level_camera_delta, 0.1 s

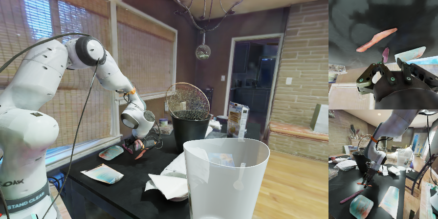R -210 466 1001, -40 75 53, -82 -3 -57, 52. Camera 530, 0 21 98, 100 -2 0

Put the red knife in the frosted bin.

R501493507505499501500
